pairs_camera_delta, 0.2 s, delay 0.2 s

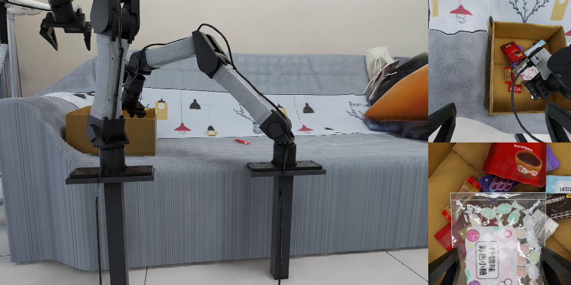R -330 -66 1088, -40 80 44, 63 -10 77, 81. L -434 -297 931, -11 64 76, 98 -4 18, 90. Camera 226, 0 -98 -18

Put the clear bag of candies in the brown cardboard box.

R: position x=-1 y=-5 z=+0 rotation rx=+0.2 ry=+0.0 rz=+0.4 grip=-5 | L: position x=+0 y=+0 z=+0 rotation rx=+0.0 ry=+0.0 rz=+0.1 grip=-1
